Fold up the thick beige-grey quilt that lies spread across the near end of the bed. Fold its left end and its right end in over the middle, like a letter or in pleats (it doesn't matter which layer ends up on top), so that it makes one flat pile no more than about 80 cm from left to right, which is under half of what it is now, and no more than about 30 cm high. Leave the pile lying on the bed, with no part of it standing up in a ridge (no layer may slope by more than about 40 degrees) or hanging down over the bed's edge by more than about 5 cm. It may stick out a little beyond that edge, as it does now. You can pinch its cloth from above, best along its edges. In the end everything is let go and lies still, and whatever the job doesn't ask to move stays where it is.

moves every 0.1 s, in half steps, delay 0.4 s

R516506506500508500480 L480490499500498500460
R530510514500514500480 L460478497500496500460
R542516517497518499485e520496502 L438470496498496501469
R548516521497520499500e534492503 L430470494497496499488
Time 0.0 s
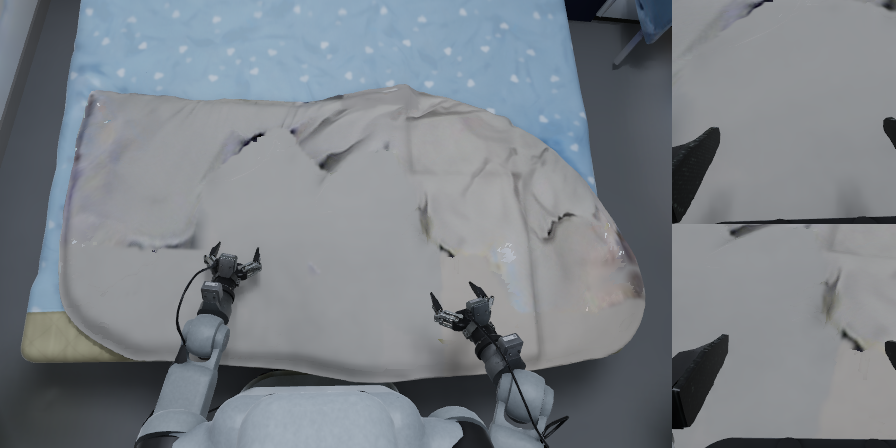C574 R582772288473559577595504530101e576731144 L448805321510556582599501487101e422752169

R546520516496518500500 L424470495
R525514509498510501500 L453482496e465480495
R528508515500510500500e530492505 L450486495499496503500e464478497
R542512517497516499500e541490509 L443482493498496501500
R548518517495516498500 L423478493498496501500
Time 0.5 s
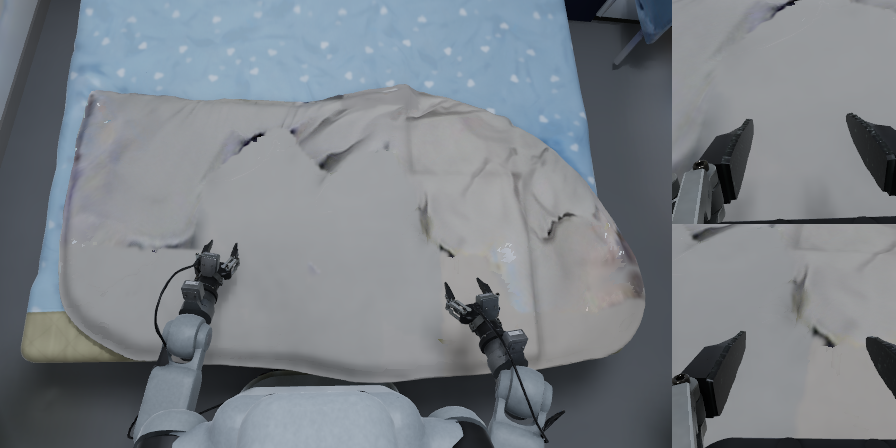C574 R591775292485560579599503516082e579732145 L437800320509557582599499489062e418749167

R526512511496510502500 L451486497
R530508514498510501500e534494510 L448490495498496501500e464474497
R542510517497512499500e547490513 L440492490e457466496
R548516517496514500500 L418486491497496503500
R529512512496510502500 L449494493
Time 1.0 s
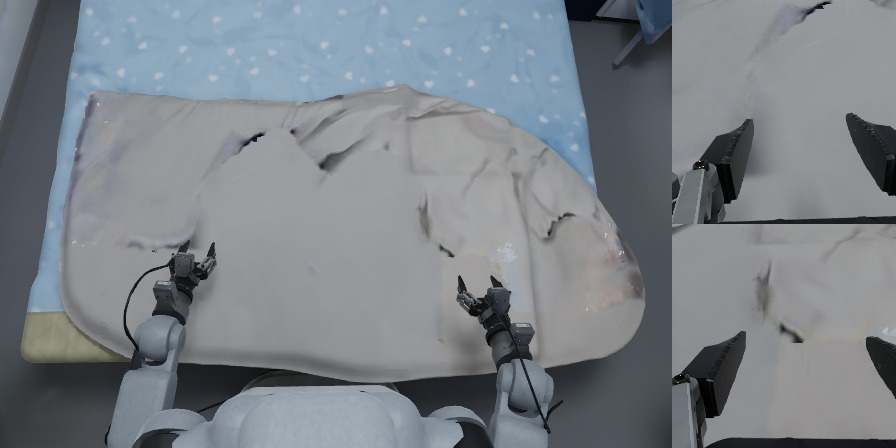C574 R600778295495561579600503504082e584732147 L423795318507558581600499492061e411744166

R530508516498508501500e538492514 L450492495498496501500
R543512519497512499500e551486518 L440492490e462464498
R553518517495514498500 L418490491496496502500e452454498
R528512510496508502500 L447496492
R530506514498508501500e535490516 L449496493496498502500
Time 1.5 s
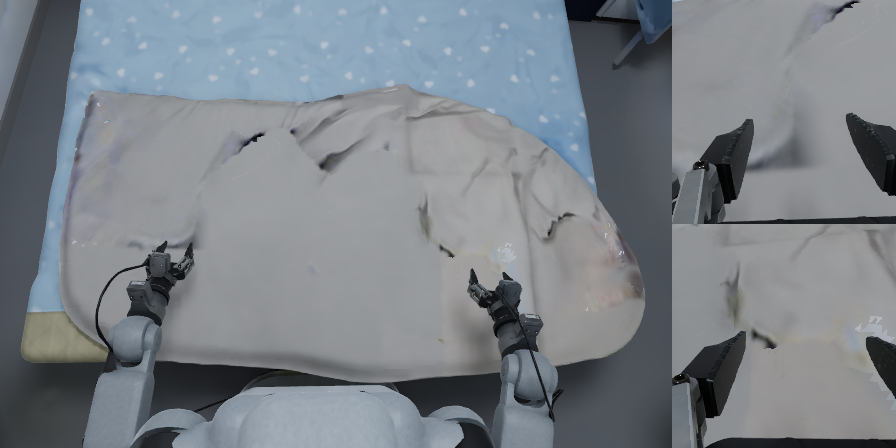C574 R609780299503563578600503494082e589734151 L411793317505559580600498494061e404738165

R544510518496512502500e546486522 L440496490497498499500
R551516518496512500500 L416494491496496502500e466462501
R531512511497508499500 L448498494e468466502
R531510513496508502500e536488520 L448498494498498501500
R543514519496510502500e548482528 L438498491497496499500
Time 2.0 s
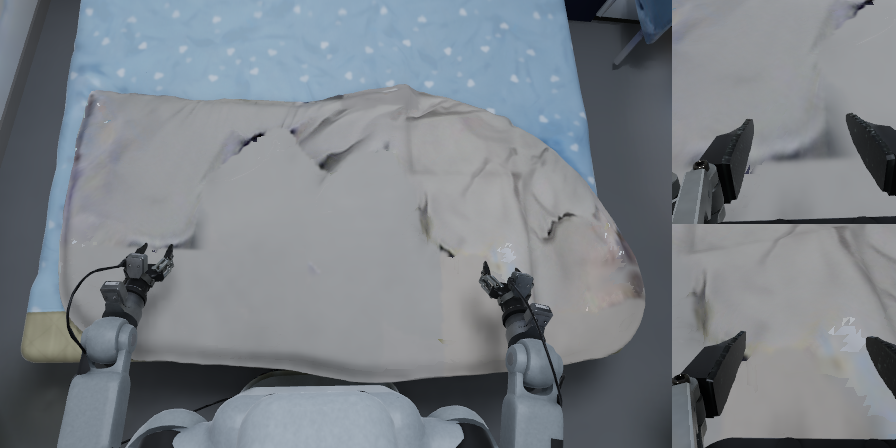C574 R619782303511565575599503484082e598733156 L397791315505561579600498496061e397731165

R556516520495512498500 L416496490496494502500
R531514511496508500500 L449496493e476470505
R530508516496508502500e536484524 L448500494497498499500e473468507
R542514517496512502500e547476530 L438502491496498500500
R556516520496512500500 L416500490496496502500
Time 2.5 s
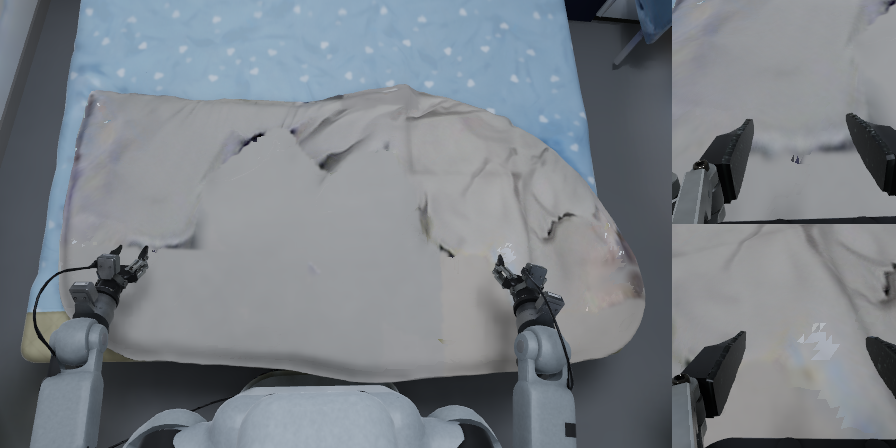C574 R630785308518567572597502474082e607731162 L382790313503563578600497498061e391725165

R532516510496508502500 L448500494
R536510513496508502500e536480529 L446502494496496502500
R542516517494512502500e546472537 L438502496496496500500e475474517
R558518519493514499500 L420500494496496500500e470468521
R531516513496508500500 L448502494
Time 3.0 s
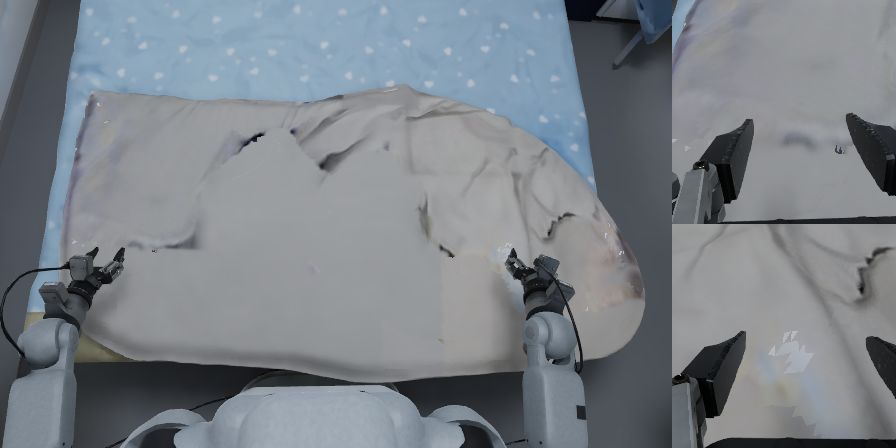C574 R640788312523570568594502466082e615730169 L368790312502565576600497500061e386719167

R535514516496508502500e535474531 L446506494497496499500
R544518518494512502500e546464544 L438506496497498499500
R560520520492514501500 L420506494496496500500
R533516512494508502500 L449504497
R538516514496508502500e531470537 L450508499496496500500
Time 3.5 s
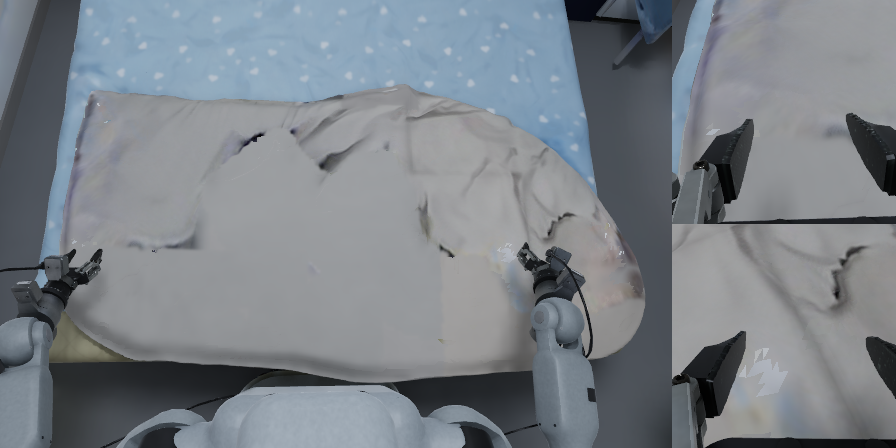C574 R649791316528572563590502457082e622727177 L354790310501567574600496502061e381715171

R547524519494512502500e539460551 L441514498493498499500
R563526522492516501500 L421514498494496500500
R536518513494510502500 L447510498
R537522517494510502500e522476547 L452516500496496500500e481484534
R549532523492514506500e525476565 L444524506493498499500e476482551
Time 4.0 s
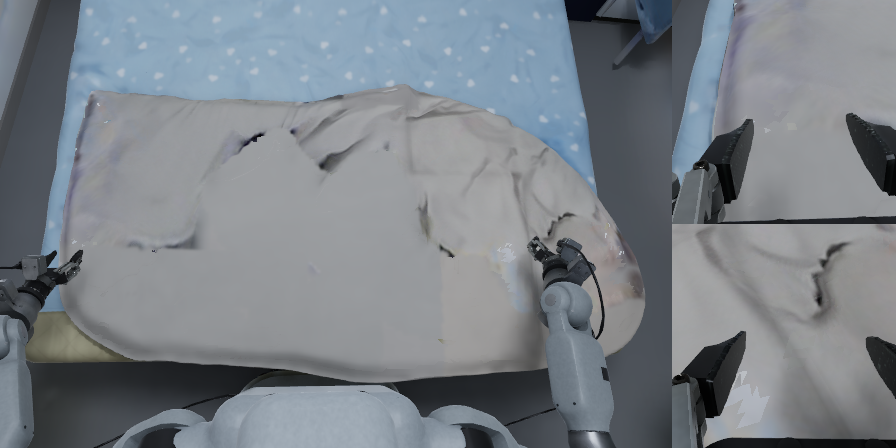C574 R660795320532576557586502449082e630721187 L340792310500570572600495504061e378712176

R561532522490516502500 L431524507491498499500
R540522514494510502500 L453518502495496498500
R525524513495508504500e505498539 L470518506496496500500
R522528512493508505500e504496542 L480524510496498500500
R524522512494508502500 L482520514496500500500
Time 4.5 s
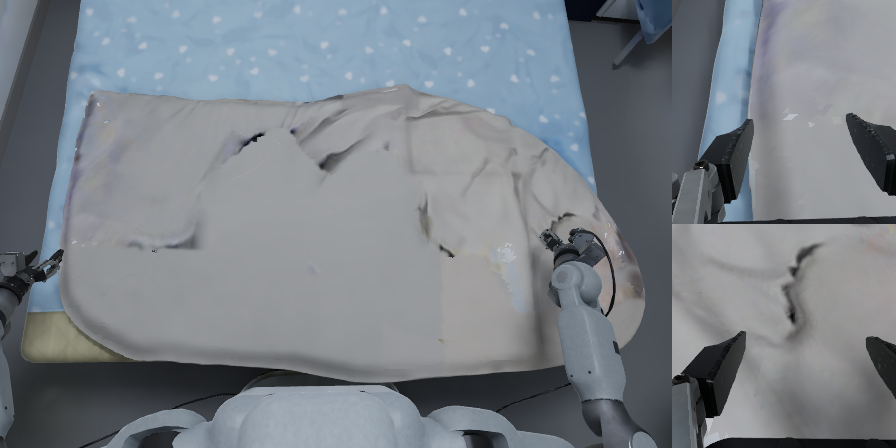C574 R671801325536580548580501439082e635716201 L326796310500573568600494506061e373709186

R519520509496506502500 L485518511496500500500
R512518508497504503500 L486514508
R511514506497504503500e504490524 L490510506497498499500
R511510506e507482523 L492510506
R513508505497502499500 L493510505
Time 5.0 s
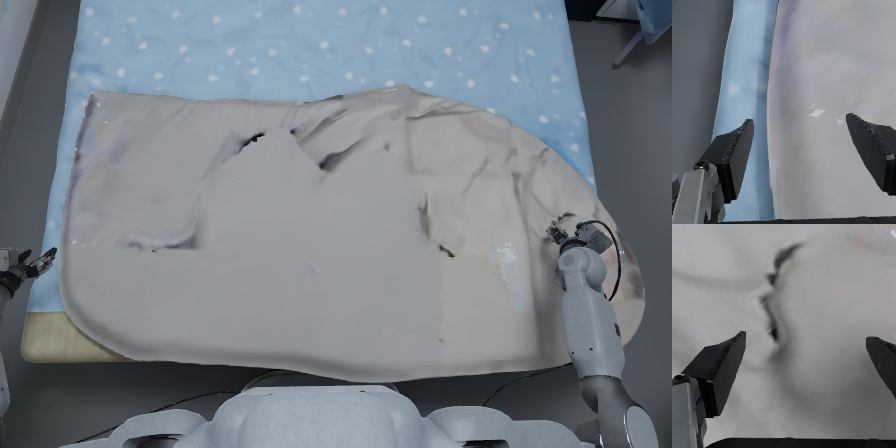C574 R677807329537583541575500434082e636718210 L320801312499576565599494508061e371710195

R508510503496504502500 L493510503497500499500
R507508506 L493510505
R507508506e505488517 L493506505
R503506501e507484512 L498506501
R506500498
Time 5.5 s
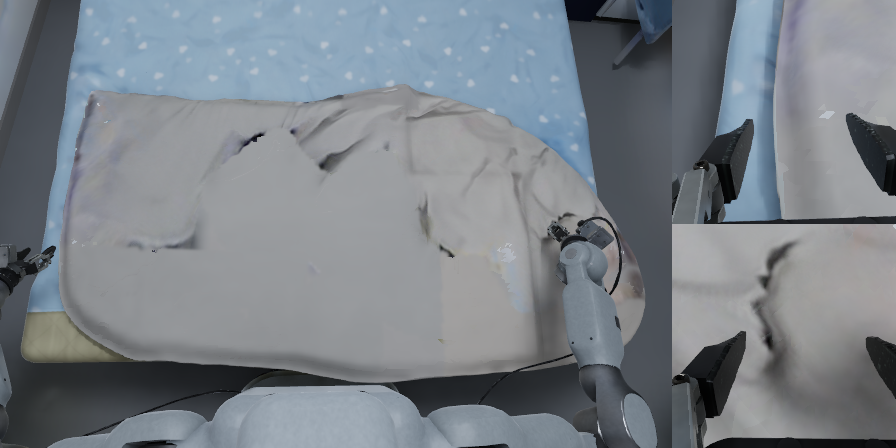C574 R680811330536585538573500432082e636718215 L318804314499577564599494509061e371712199

hold
hold
hold
R510512498496502506500 L494512507493502499500
R518526497491504510500 L490526517487506499500
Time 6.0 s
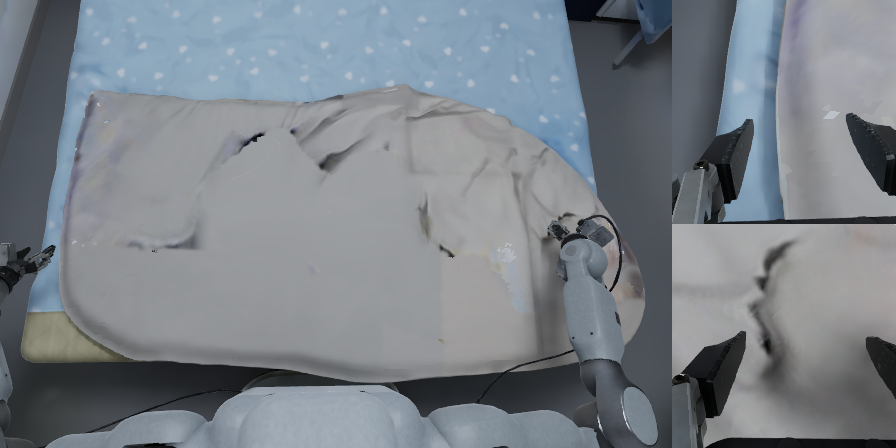C574 R680812331536585537573499431082e636717218 L317805315499578563599493509061e371713202

R519522499493504505500 L491516521493502499500
R515522500495502504500e498496527 L491516521496500500500
R512526502496502506500e499494529 L493522514493504499500
R518522497494502502500 L496520517495502498500
R513520501 L492514516
R508520503 L496516512
R505516502 L499512509
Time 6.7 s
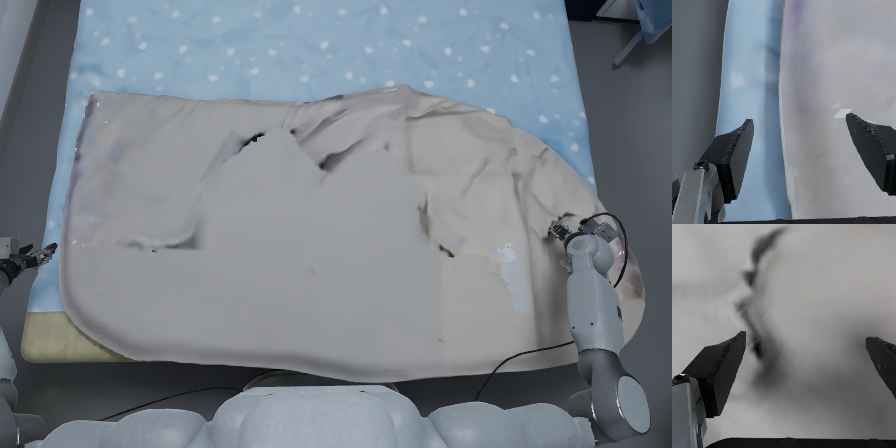C574 R683817330532589533571500430082e634719223 L316810318502582557600494505061e372716211

R503512501e502488516 L499510507
R502510504e505484517 L499508507
R505510502 L500510506
R504512500 L500510506
R502512499 L500510506
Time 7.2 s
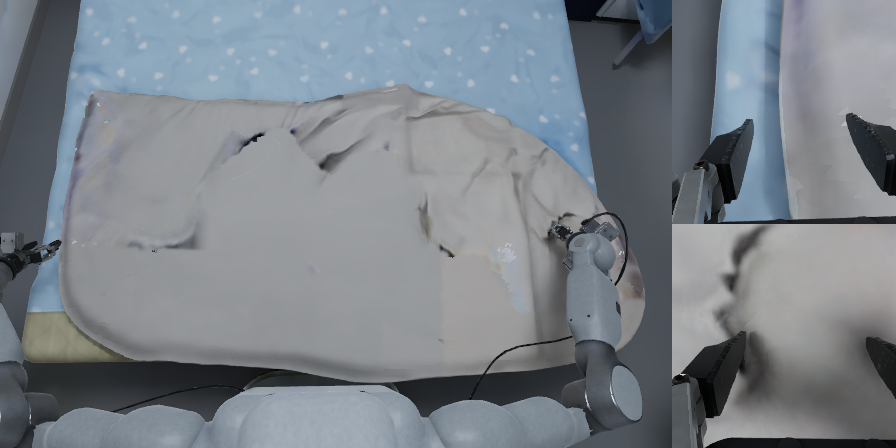C574 R686822331531590531571500429082e633720227 L315814321503583555600493505061e374719219

R501512497 L501508508
R498510496e502490510 L500508506
R497510493e506486508 L499508507
R497508493 L500508504
R497508493 L500506506
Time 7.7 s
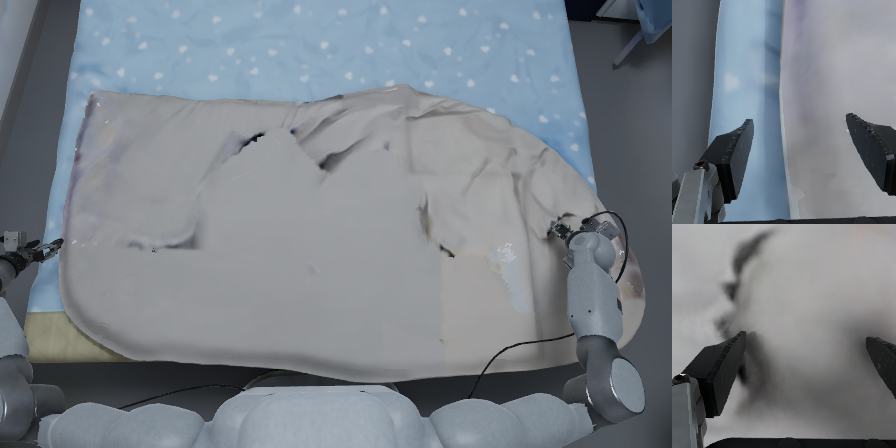C574 R687822332531590532571500430082e633718229 L315816322503583555600493505061e375721222

R497508493 L500506504
R497508493 L500506504
R497508493496500502460 L500506504498502501460
R497508493496500502460 L500506504500502500460
R502506488496500500460 L500504506500500500460
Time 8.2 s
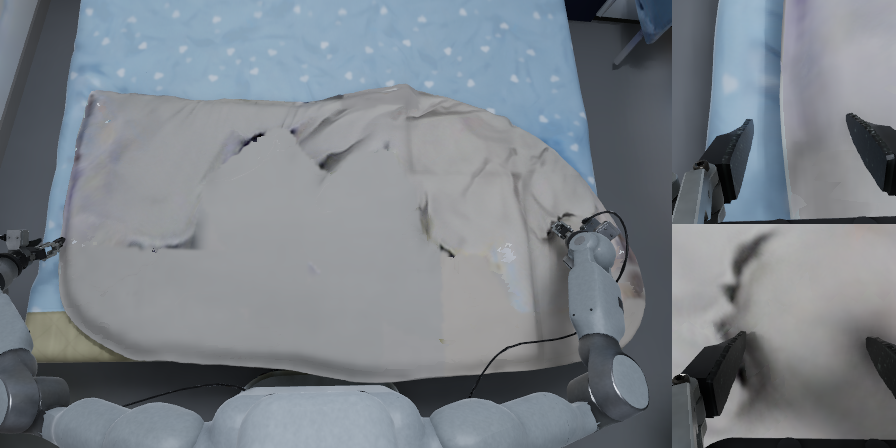C574 R687822332531589532571501429082e634717230 L315818324503583555600493505061e376722225

R509510479495500498460 L500504500500498500469
R510510476495500498460 L501500502500500500480
R515510472492502497468e507484501 L500500500499500498493
R523510467491504495484e507482501
R526508468491502493489 L500498500
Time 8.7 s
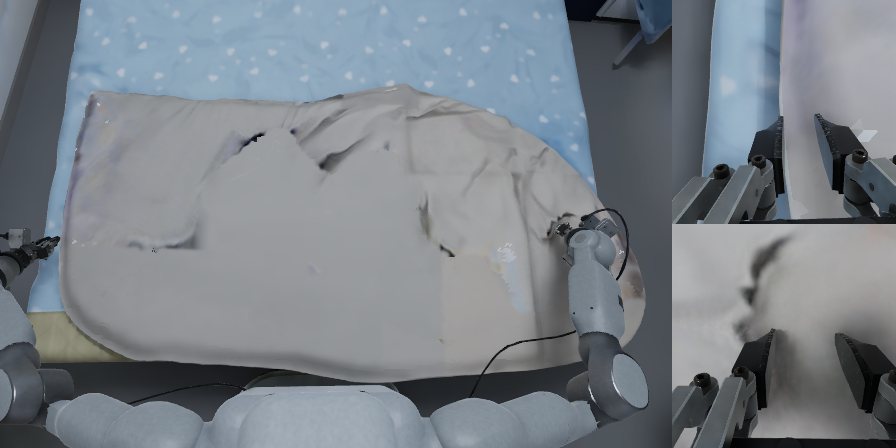C574 R685821335529590534571503430038e634716231 L315820325503583555600494505014e377722228

R524508469493502494489
R525508470493502494489 L498500501
R525510470493502494490 L497502503
R525512472491502495490 L500506506
R500500500500500500490 L500500500
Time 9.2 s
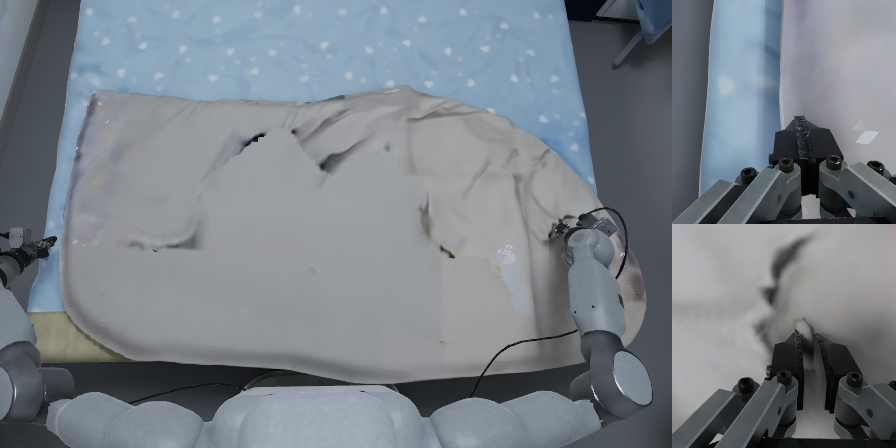C574 R683821336528590534572504430012e635715231 L315820325503584555600493505000e377722229

L500500500
hold
hold
hold
hold
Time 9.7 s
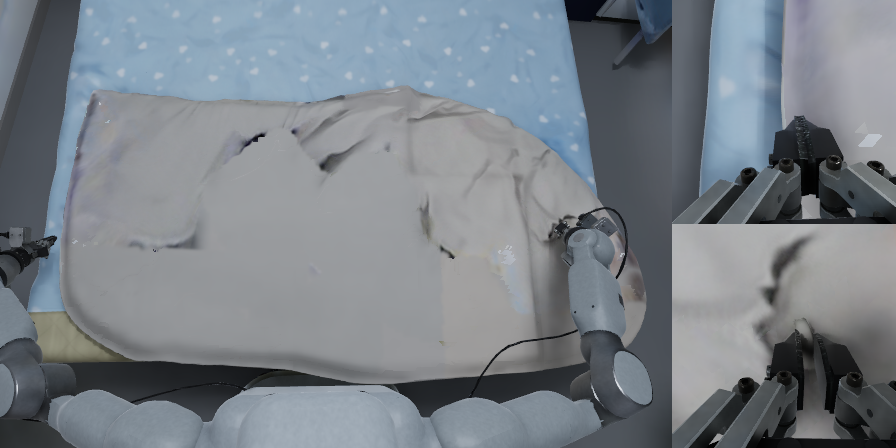C574 R683821336528590534572504431012e635714231 L315820325503583555600493505000e378723230

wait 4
L500490485502500499530
L501484471504498498530
L496488458502498499540
L504492462504498498533
L504494472504498498522
L502498473502500499510
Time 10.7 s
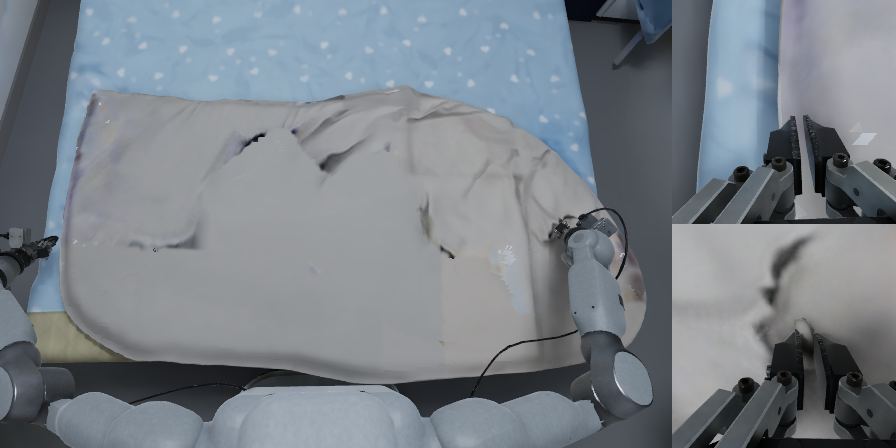C574 R683821336528590534572504431012e635714231 L315819324504583556600492505014e377722228

L502498480
L499498481502498499500
L500500489
L498504494
L499506503
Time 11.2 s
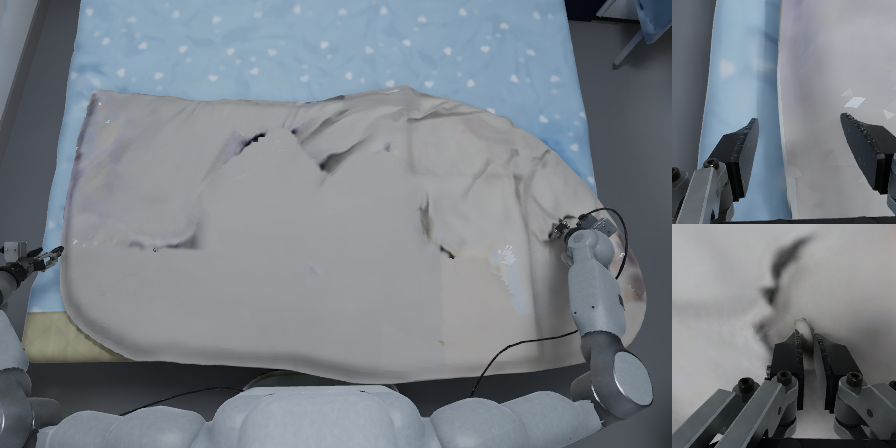C574 R683821336528590534572504431012e635714231 L316818316504581558599490506055e375721216

L499508507
L501508508
L500508506
L500508506
L500508506
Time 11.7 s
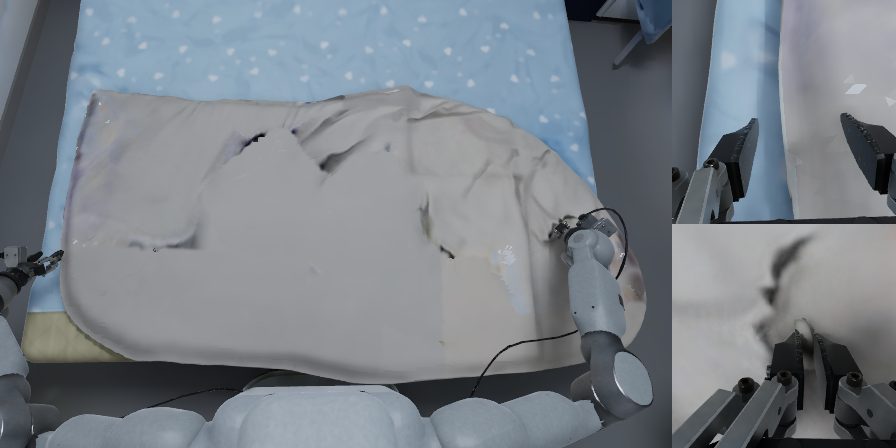C574 R683821336528590534572504431012e635714231 L316819315504581559599490507055e375722214

L500508504
L501508502
L503508501
L502508499
L504508498
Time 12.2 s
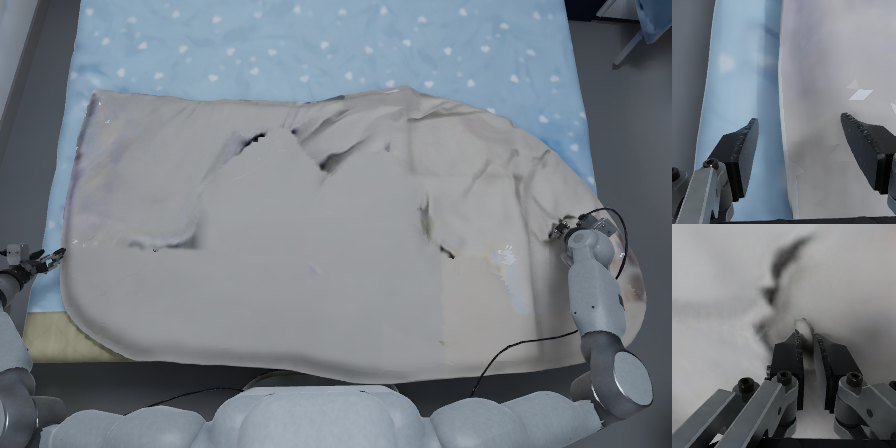C574 R683821336528590534572504431012e635714231 L316821316504580559599490507055e376723217

L504508498
L504510498497500499460
L504512500497500499460
L503512501500500500460
L498506501500500500474
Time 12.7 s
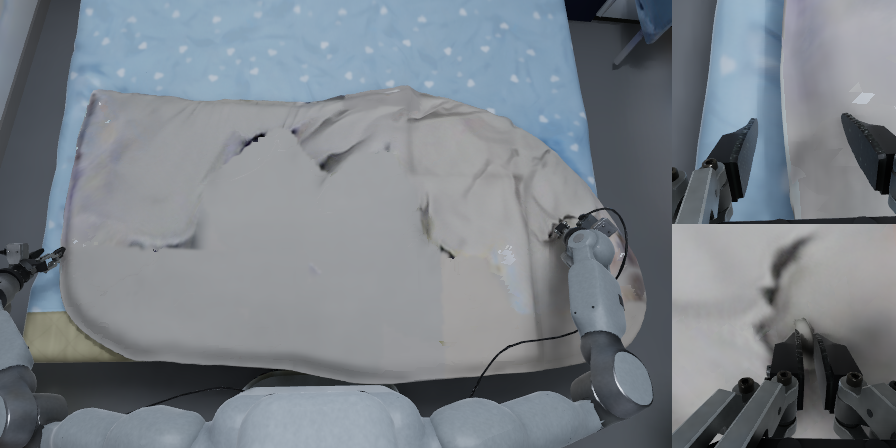C574 R683821336528590534572504431012e635714231 L315821317504580559599490507056e376723218

L497504499500500500488
L496502502
hold
L499500503
L498502505
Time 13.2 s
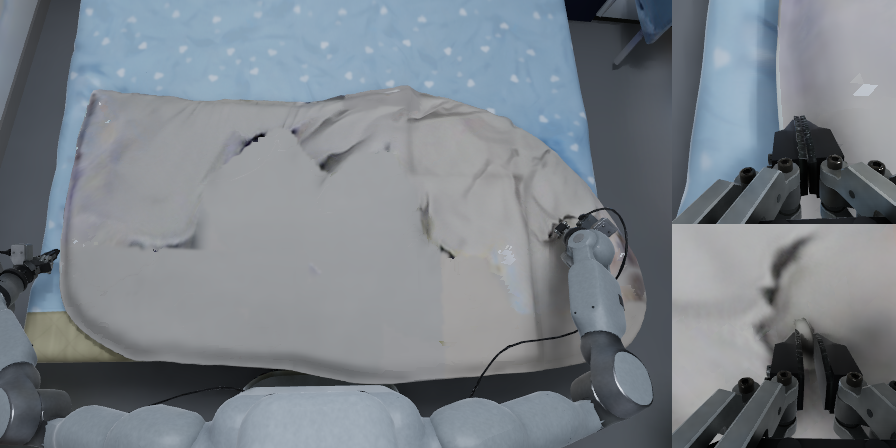C574 R683821336528590534572504431012e635714231 L316824317504581558599490507000e377724220

L499504507
L500500500
L500500500
hold
L496496502
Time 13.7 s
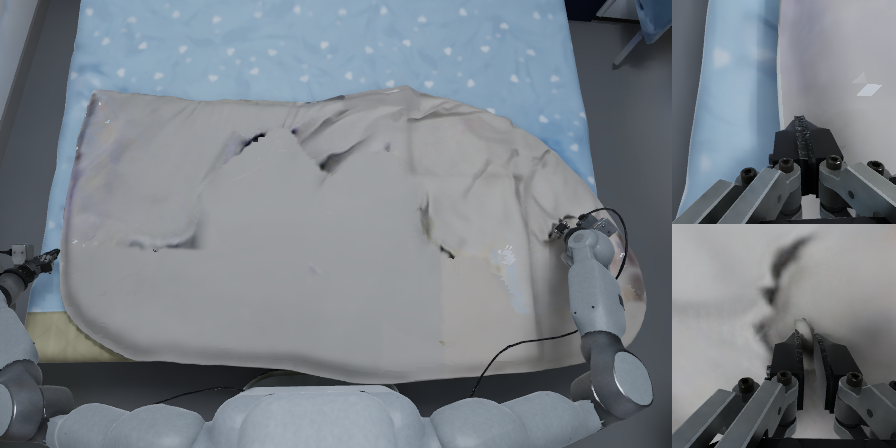C574 R683821336528590534572504431012e635714231 L316825317504581558599490507000e377725221

L496498502
L496498502
L496496502
hold
hold
hold
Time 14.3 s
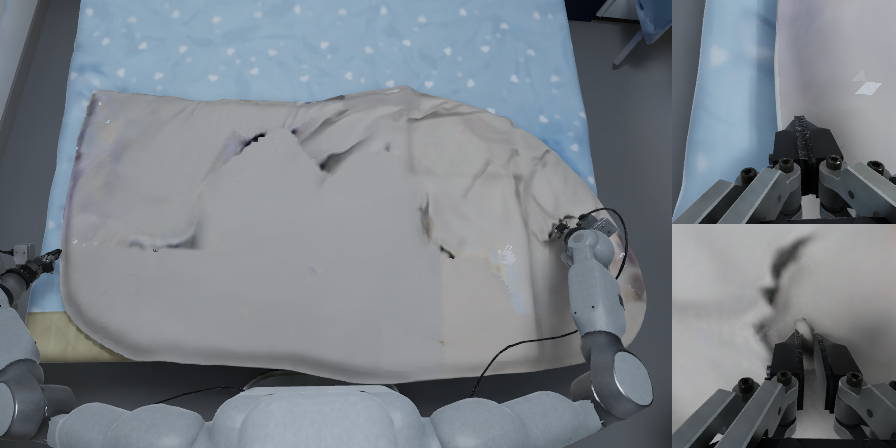C574 R683821336528590534572504431012e635714231 L317826317504581558599490507000e377725221

L501484493500500500528
L505474487500500500528
L506474484500500500540
L510476487500500500534
L509482490500502500527
L510488494500502500514
L506496498500500500505
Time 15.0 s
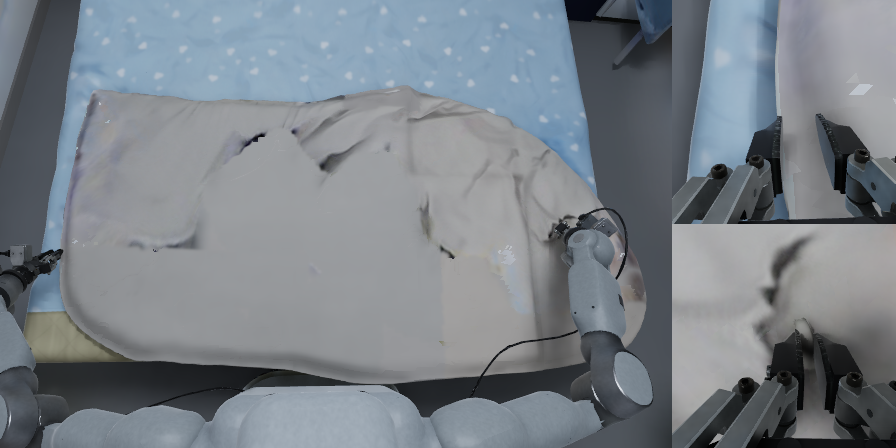C574 R683821336528590534572504431012e635714231 L317822316504581559599490507027e376724216

hold
L498500501
L499504503
L500506504
L502510506
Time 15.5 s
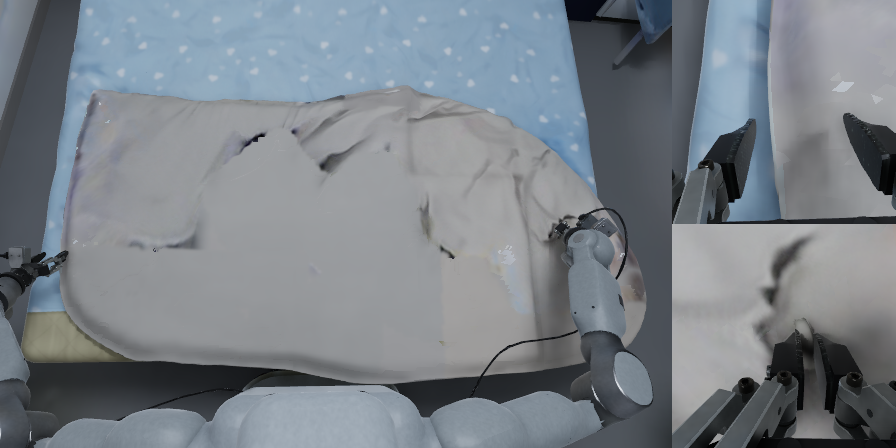C574 R683821336528590534572504431012e635714231 L318819314504581559599490507058e374721211

L502510506
L502508506
L498512505500500500492
L493516505500500500492
L491520504500500500486
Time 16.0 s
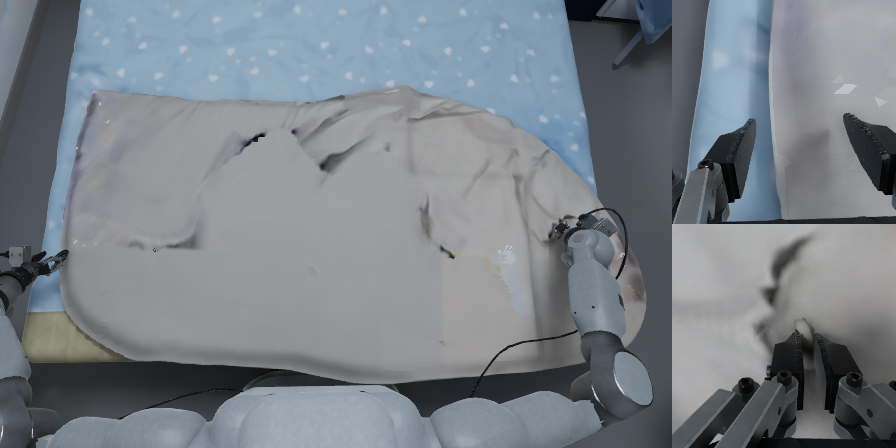C574 R683821336528590534572504431012e635714231 L318820315504581559599490507058e375722212

L490526498498500501490
L491528493496498500485
L487532490496498500488
L486534486496498502483
L494528490497498499488
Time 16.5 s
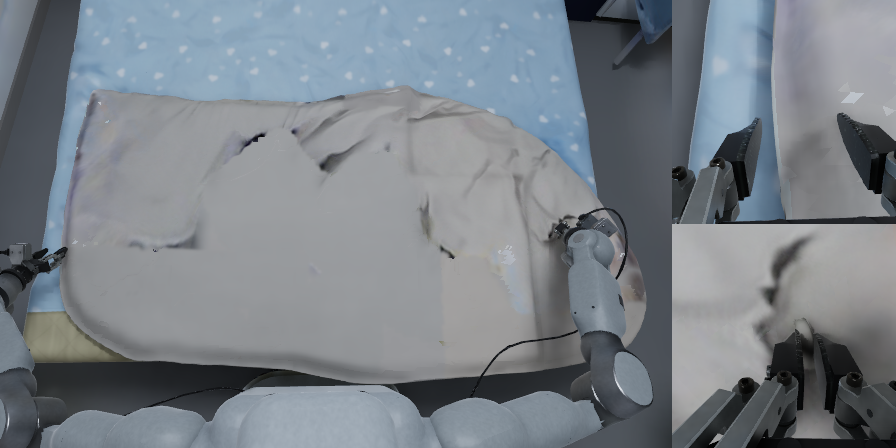C574 R683821336528590534572504431012e635714231 L317821317505580560599490506049e376724217

L500520494497500499493
L498516496497500499491
L499518498497500499492
L502514499500500500476
L506510500500500500479
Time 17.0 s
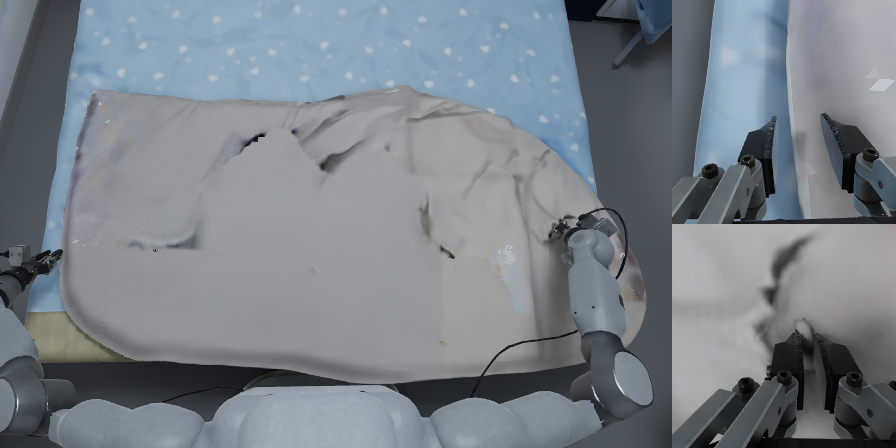C574 R683821336528590534572504431012e635714231 L314826316504580559599490507028e378725224

L501508497499498503488
L499504498498498501492
L499504498498500501492
L499504498500500500492
L499506498
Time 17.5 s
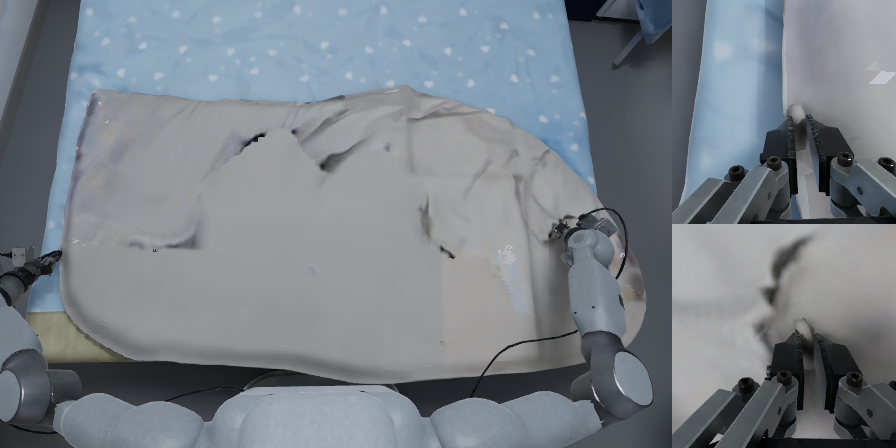C574 R683821336528590534572504431012e635714231 L315828316505581559599489506009e379726228

L499508498
L500500500
hold
hold
hold
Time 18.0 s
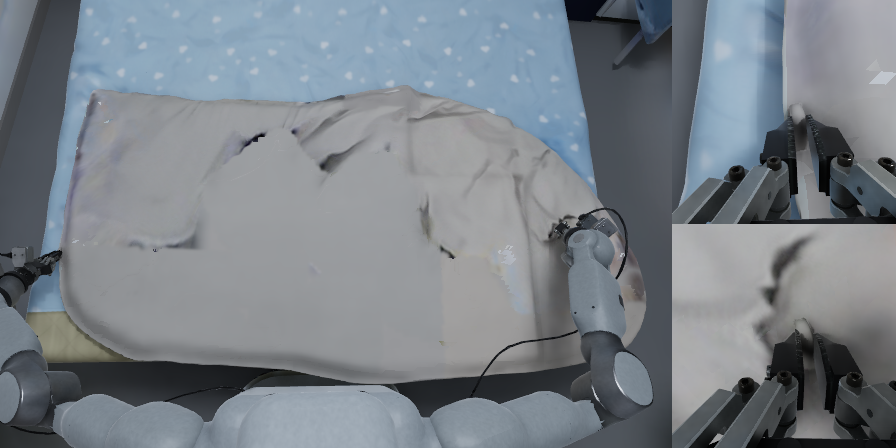C574 R683821336528590534572504431012e635714231 L315828316505580559599489506009e379726227

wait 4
R501502497497502499490 L500486500504498498492
R501502497497506499490 L502470499507494497492
R501500497 L504446500511496495492
L509432501512500493492
L509452501508502494493
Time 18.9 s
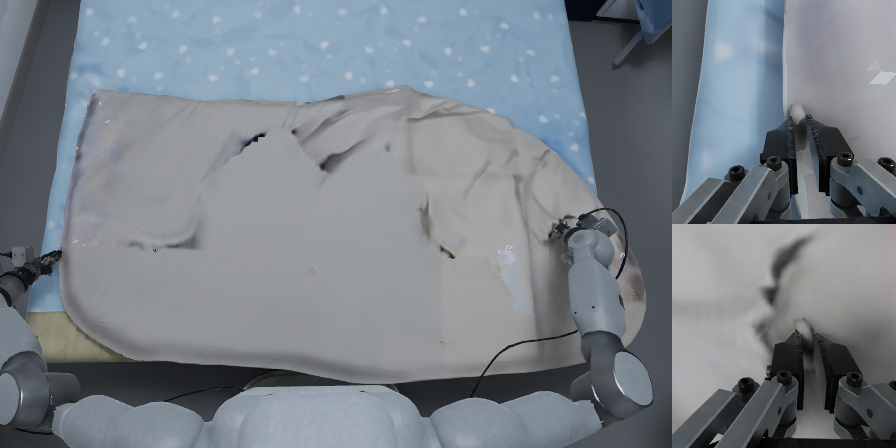C574 R683821336528590534572504430012e635714231 L315827316505580559599489507009e378726225

R500500500500496500490 L514452503509502496493
R500498500e506482504 L520440502512500493493
R500496500498494501490e507480506 L525426503514500492493
L519452503508502494493
R498496501500494500490 L524452505508502494493
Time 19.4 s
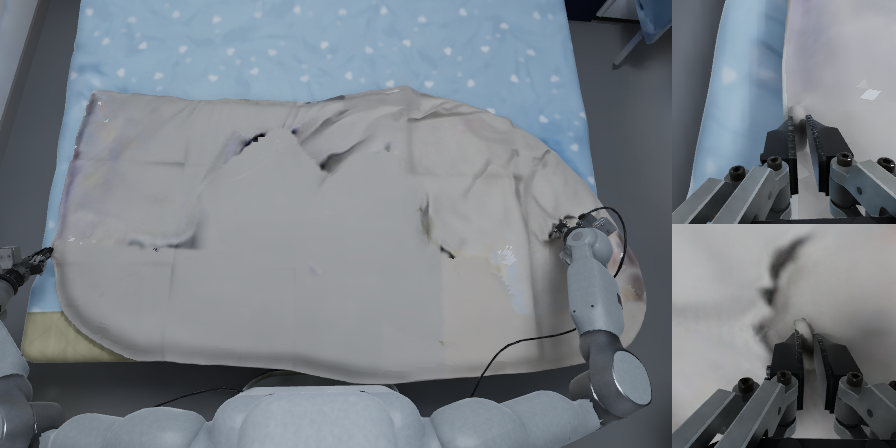C574 R683821335529590533570503429013e635715232 L315815316506575566598484509009e375722213

R496496502500492500490 L531438507510500494493
R496494502500490500490 L537424506512502493493
R496496502500492500490 L531448507508504494493
R494496502498492501490 L533452506508502494493
R493494503498492501490 L540440507510500494493
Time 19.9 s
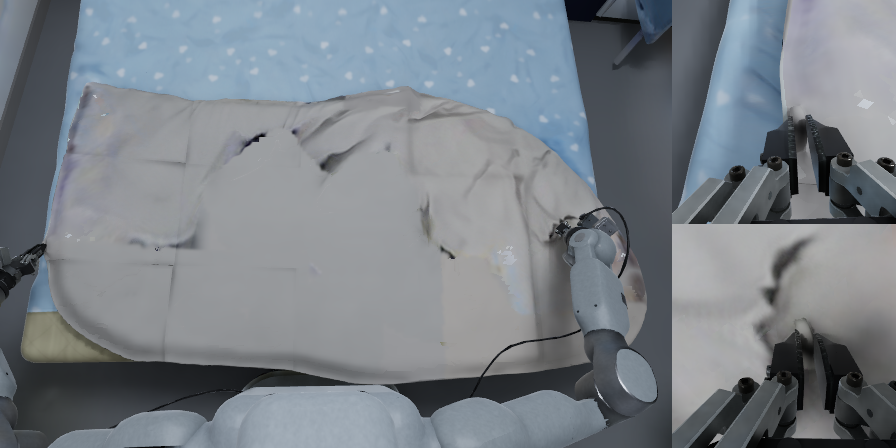C574 R684820335528590534573503432012e636712232 L318802316508569572597479510008e373717202

R493492503500490500490e506480504 L546428507511502491493
R493496503500492500490e507480506 L536450509510504492493
R491494504 L536452509508502494493
R491492504 L545442509510500494493
R489490505498498501490 L555428512512502493493
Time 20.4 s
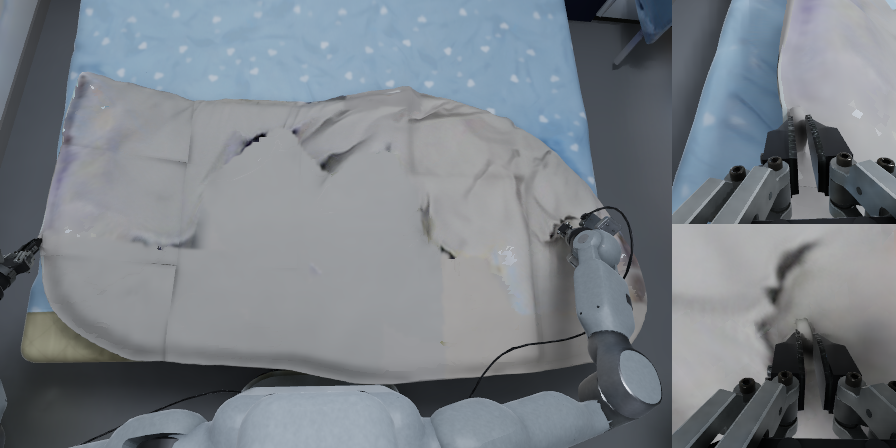C574 R684819335526590535577502436012e636710231 L324788316510563577596474509008e372712191

R489494505 L539448510508502494493
R489494505 L540450512507502497493
R487490505 L550444510507502497493
R485486506500498500490 L561432512509502496493e510486466
R486490508e504484505 L542452508507502497493e500476478
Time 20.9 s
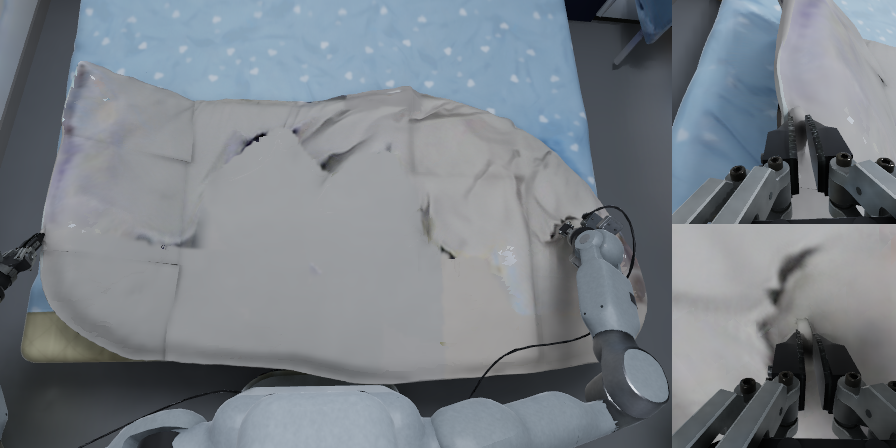C574 R684817335526590534578501437011e637707232 L332776317513557581594468508008e374711183

R485488511e503484507 L546458507504504500494
R484484513501496502490 L553454508504502500494
R484482513 L567442511506502498494
R485486515 L549458508506502498494e501478482
R485484515501498502490 L549458508506504500494e499470481
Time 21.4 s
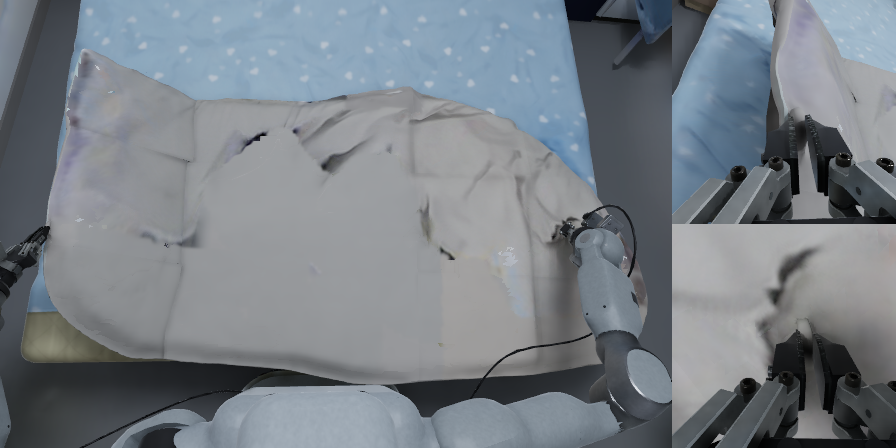C574 R684816334528590533578499437011e638705231 L341765318513553584594466507008e376709176

R485478515 L557462507
R483474518503498501490 L573454509504502500494
R483480518 L552464506506502500494
R482478520 L555466508504504500494e498472486
R482474520503496501490e503480503 L561466507505502502494e496464484
